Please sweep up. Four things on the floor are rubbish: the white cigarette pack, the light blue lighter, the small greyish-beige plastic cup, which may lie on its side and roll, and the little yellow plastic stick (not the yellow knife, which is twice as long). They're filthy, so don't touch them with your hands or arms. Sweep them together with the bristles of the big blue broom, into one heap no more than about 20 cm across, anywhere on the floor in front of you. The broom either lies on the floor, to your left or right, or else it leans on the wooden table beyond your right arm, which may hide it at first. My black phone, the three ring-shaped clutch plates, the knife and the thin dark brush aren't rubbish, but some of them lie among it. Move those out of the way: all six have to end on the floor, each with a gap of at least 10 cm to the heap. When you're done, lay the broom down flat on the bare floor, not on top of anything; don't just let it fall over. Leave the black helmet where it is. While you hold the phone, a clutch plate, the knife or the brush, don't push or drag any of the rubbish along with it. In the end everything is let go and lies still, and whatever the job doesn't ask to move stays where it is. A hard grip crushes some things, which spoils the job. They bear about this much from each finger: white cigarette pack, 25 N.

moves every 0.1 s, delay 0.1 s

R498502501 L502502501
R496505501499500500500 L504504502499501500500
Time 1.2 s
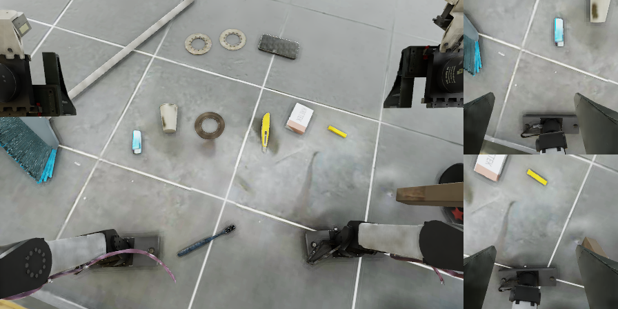C571 R597610314500588547600500501087 L419609310499588547600501502087

R491510503498501500494 L509509505498502500493
R487514505497501500494 L513513508498503501493
R481519507496502500494 L519519511496503501493
R479523508495503500500 L521523512495503502500
R476527509494504500495 L523526514494503502495
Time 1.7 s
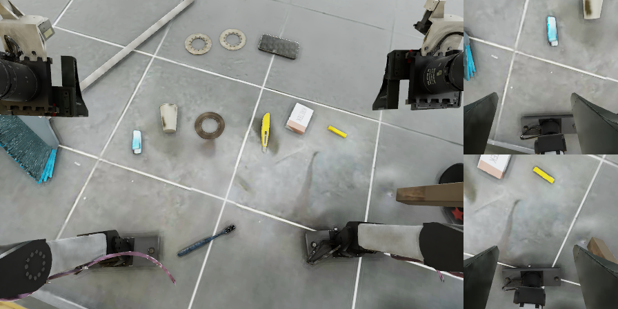C571 R592615316499590543600500502080 L425614312501590544600501495079

R475529510494505500500 L524527514494503502500
R475530510494505500495 L524528514494503502494
R475530510493506500500 L524528514494502502500
R475530509493506500495 L524528514494502502494
R474531510494505500500 L525528515494503502500
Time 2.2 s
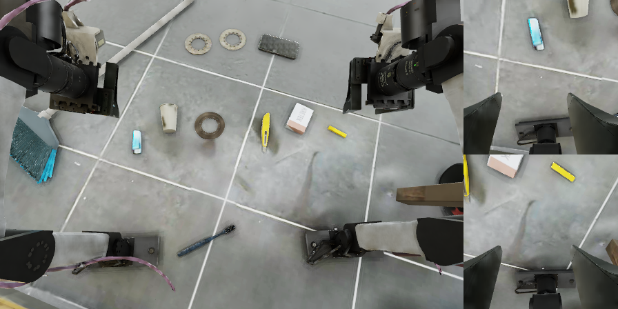C571 R580629320499594533600501500073 L437626319503594535599502486070

R474531510494505500495 L525528515494503503494
R473530509494505500500 L525528515494503503500
R473531509493505500495 L525528514494503503495
R473531509494505500500 L525528514494504502500
R473531510494505500495 L526528515495504502494
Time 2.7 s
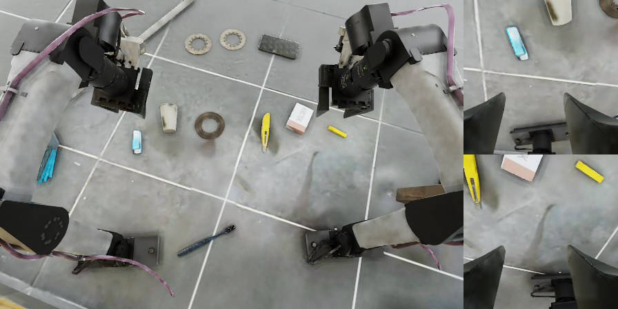C571 R569640324499597525600501497067 L448637324504597526598502478063

R473531509493504500500 L526527517495504502500
R473531510493504500495 L527524518496504502494
R472529511495504500500 L528522520497504502500
R472525513496504501500 L528520521498504501495
R472520514497504501500 L528520522498504501500
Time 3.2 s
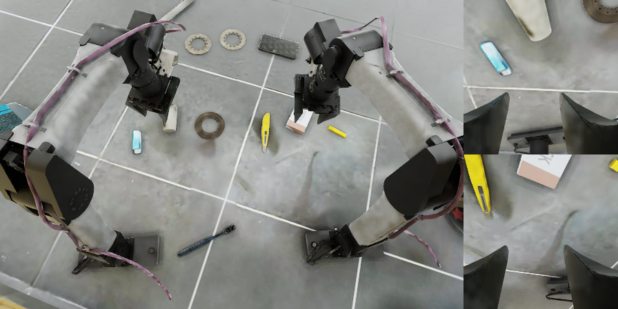C571 R558656326502599511600499493060 L460652329502599513595502469054

R472518515498504502495 L527520521498504501495
R471518515499503502495 L527519519498504501500
R470518515498503503495 L526518517498504500495
R470519515498503503500 L525518516497504500500
R470519514498503503500 L525518515497504500495
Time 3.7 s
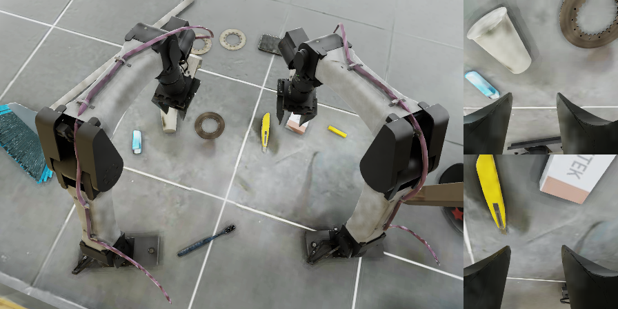C571 R550665330503600505599497490055 L469661335501600508593502463047

R470519513497502503500 L526519515497505500500
R476511511499502503500 L519512510498504500500
R480508509499502503500 L517510509498503499500
R483504507500502503500 L516509510499503499500
R483505507500501503500 L518510511499503499500
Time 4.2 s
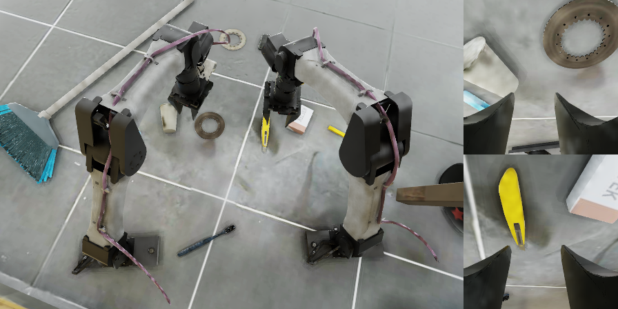C571 R543673333503600500599497487054 L476669340499600503591502459044

R486504505 L514508506499503499500
R488502504 L513507505499503499500
R489500504500500502500 L511504506499503499500
R489499504 L512505506499503498500
R489500504 L511507505499503498500
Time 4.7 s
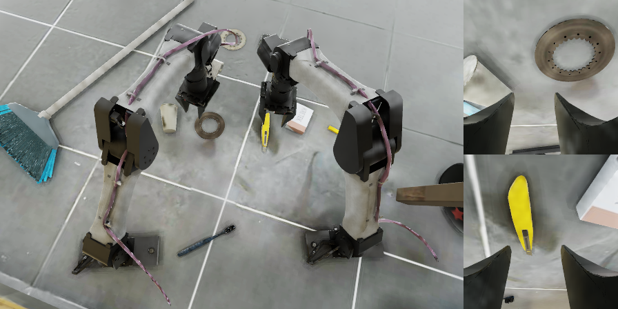C571 R541675334503600500599497486054 L480672342499600501590501456044

R490500504 L511505504499503499500
R491499504 L511504504
R491498503 L511505505500503499500
R492498502 L509504503
R492498502 L506503502
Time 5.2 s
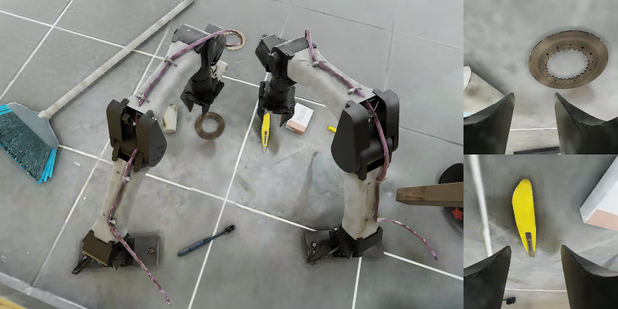C571 R539675335502600500599498486054 L483675344498600499589501454044

R493498502 L505501501
R496499501 L504500501
L504500501
L504500501
L504500501
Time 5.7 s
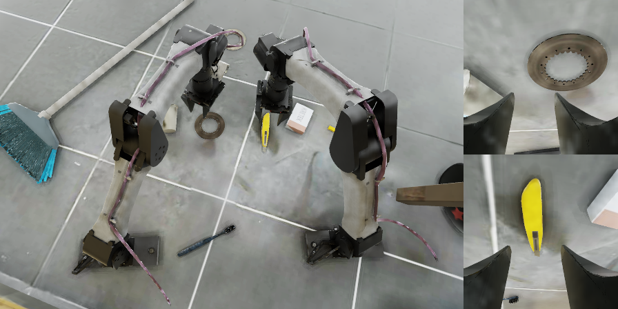C571 R538675335501600500599499487054 L484675344499600499589501454044

L503501501
hold
hold
hold
hold
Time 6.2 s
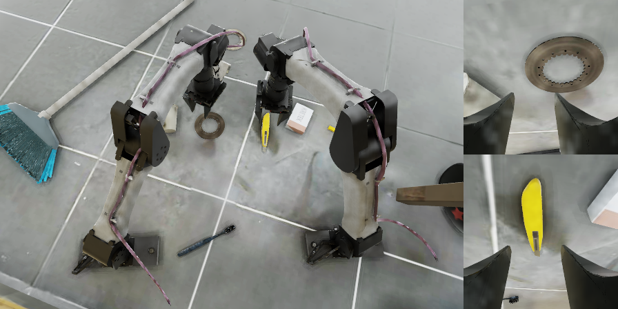C571 R538675335501600500599499487054 L485675344499600499588500453044

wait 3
R500506500 L499505500
R499511500499499500500 L498509500
R499518499 L497516498
R499522499 L496516497
R500522496499498500500 L496511497
R502518493498498499500 L497501499
R503517492497498499500 L498496500
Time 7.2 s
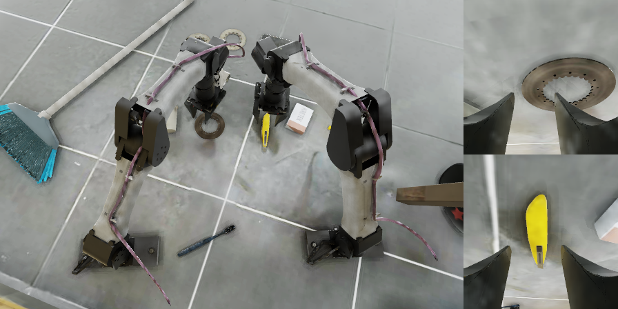C571 R537680336500600501599500487054 L484685343498600496588500453044

R503515494498498499500 L499494502503499498500
R503516494498498499500 L498495501
R503516493497498499500 L498498501
R503514493497498499500 L499498500
R503514493497498499500 L499501500
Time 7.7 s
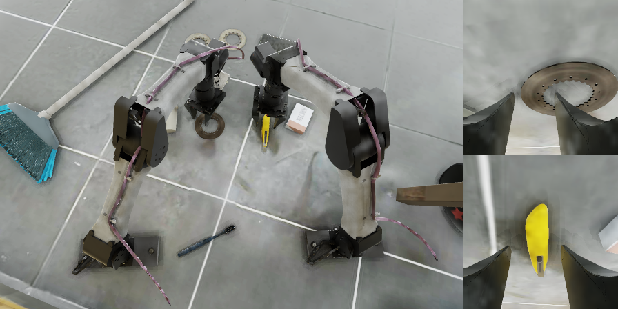C571 R537684336500600501599500487054 L484686343499600497588500452043

R503513493 L499503500
R503511493 L499503500
R503509493 L499503500
R503508494 L499503500
R503507494 L499503500
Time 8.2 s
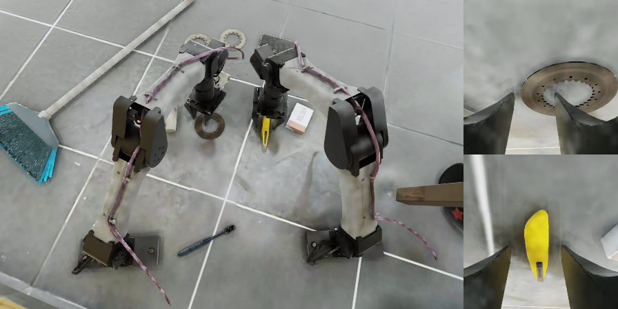C571 R537685336500600500599500487054 L484686343499600498588500452043

R503507494 L499503500
R503507494 L499503500
R503506495 L499503500
R503506494 L499503500
R503506495499499499460 L499503500500499499460
R503506495499499499460 L499503500500499499460
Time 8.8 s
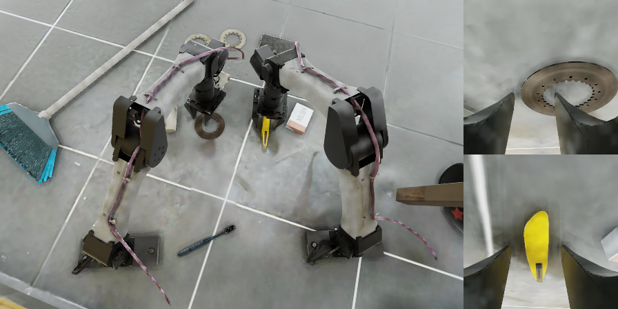C571 R537686336500600500599500488046 L484686343499600498588499452034

R502506495498500500463 L497503500500499500476
R502506494498500500479 L497502500500499501476
R502506495498500500479 L497502499500499501476
R502506494498500500480 L497503500
R502506494 L497503500
R502506494 L497502500
R502506494 L497503500
R502506494 L497503500
R502506494 L498502499
R502506494 L498503499
R502506494 L498503499
R502506495 L498502499
R502501494 L498498499
R502497494 L498493499
R502486494 L498481498
R501475494 L498470498
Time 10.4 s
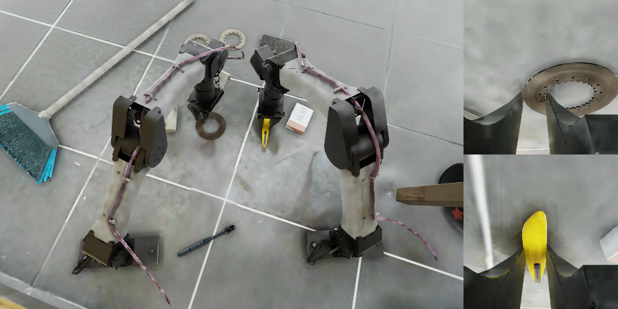C571 R537686335501600499599499489021 L484686342499600496588499452025

R499467491 L501463495
R494460493505500503490 L503463491504499498490
R492458485506500503490 L502464477503499498490
R492456475506501503490 L502459468505499498490
R494463466505502502490 L505460465506499497490
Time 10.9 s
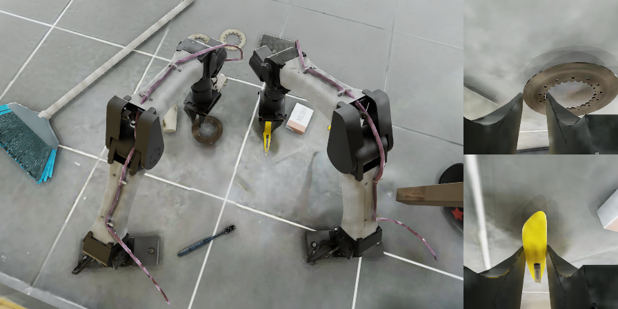C571 R537678328502600496600498491021 L482679335497600493588499453025

R495470463503502502490 L505465462505499498490
R496477461503503502490 L504474460504499498490
R495481463504503502490 L503481459504498498490
R495483462504503502490 L502483458504498498490
R494485463504503503490 L502482459504498498490
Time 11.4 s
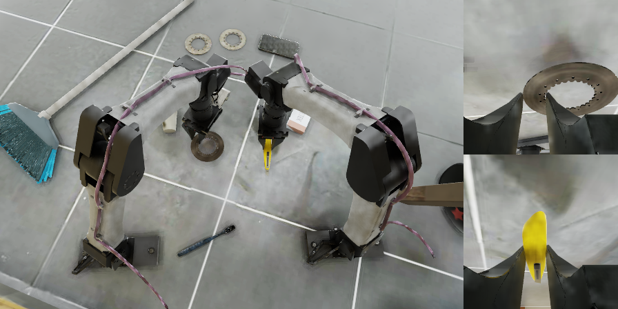C571 R535673310503600495600496492021 L483675317498600495587499451025

R495486462504504503490 L502482459503498498490
R495487462504504503490 L503483459503498498490
R495487462503504503490 L503485459503497498490
R494488463503504503490 L503486459504497498490
R496489477503505503490 L503487474504497498490
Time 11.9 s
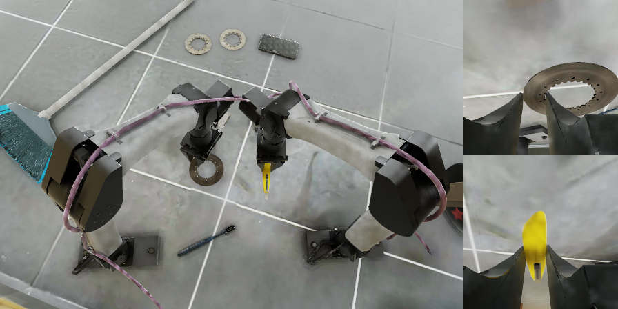C571 R534672295503600496600496493021 L483673301497600495587500451025

R497490490503505503490 L503487489504497497490
R499491500504504503490 L502489499503497497490
R499492501503503502490 L501489500503498498490
R500491501503502502490 L501488500503498498490
R500491501503502502490 L501488501503499498490
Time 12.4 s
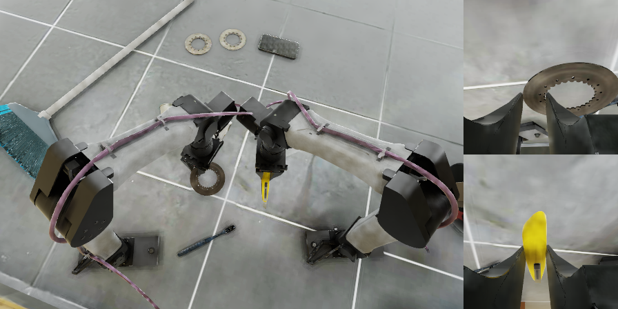C571 R533672290503600496599497490021 L484672296498600496588500452025

R500492500503502502490 L500490501502499498490
R500495500 L499494500
L500497500
hold
hold
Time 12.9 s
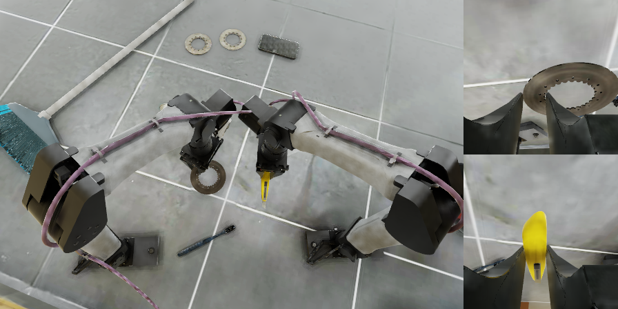C571 R532670290500600499599500488021 L485670296500600499588499453025

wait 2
R500499500 L500498501
hold
L501499501
L501499502
L501498502
L501499502
L501499502
L501499502
L501499501
hold
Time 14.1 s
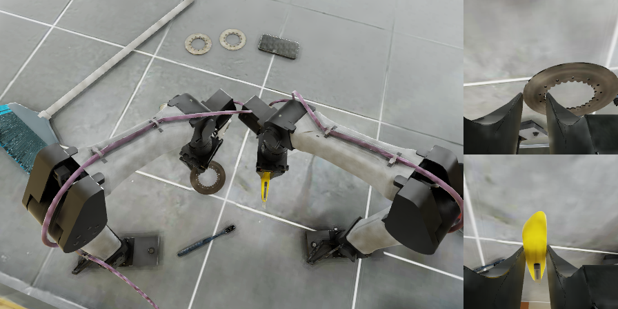C571 R532670290500600499599499488021 L485670296500600498588499453025

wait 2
R500500496 L499500496
R501500492 L497500491
R504501480 L494502479
R508502471 L490506468
R508503465 L489511461
R508504464 L489512460
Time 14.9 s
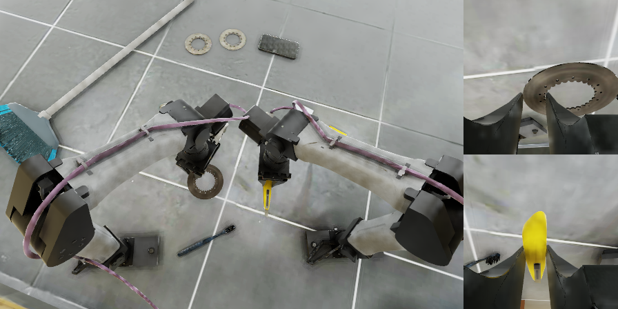C571 R534669282501600499600499490021 L482669290501600500588499452025

R508505465 L490519462
R508505466 L490524466
R507508468 L491532471498499503490
R507510469 L491535476498499503490
R507517472 L492533482498499503490
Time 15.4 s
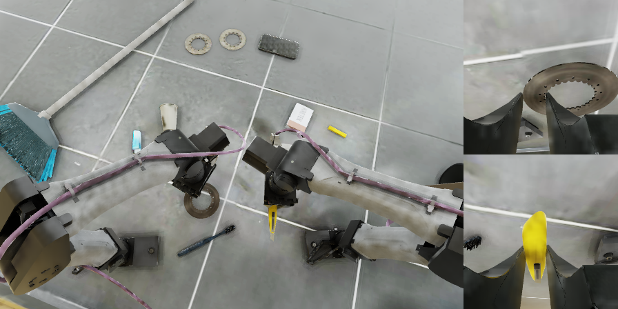C571 R537671267500600499600500491021 L481676279503600501588498452025

R506521476 L492529486498499503490
R505518484 L493521489498499503490
R505517488 L493518489497500504490
R504517491 L493516490497500505490
R505518491 L493516490497500505490
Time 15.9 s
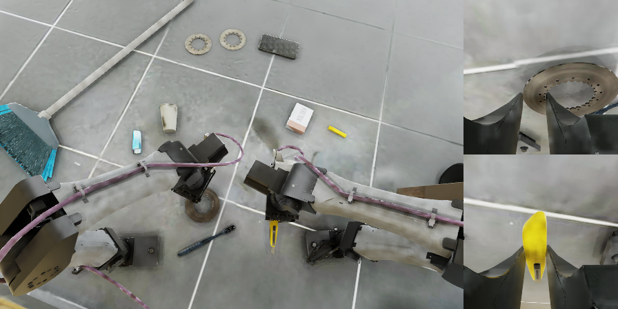C571 R537676261500600500599500490021 L480681278504600502588498453025

R505515492 L492516490496500505490
R504513495 L491516490496500505490
R504513496 L491516490496500505490
R504513496 L491515490496500505490
R505514496 L491515490496500505490
